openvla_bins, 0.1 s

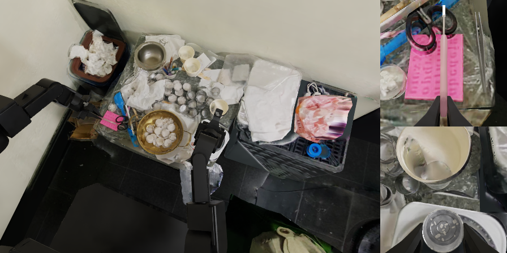R 90 6 1014, 22 -30 93, 92 37 -10, 37. L -379 -40 1090, 62 46 64, -39 89 -25, 7. Camera 1062, 0 -27 -96

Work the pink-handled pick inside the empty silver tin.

128 128 128 128 128 128 79 128 129 128 127 128 128 0
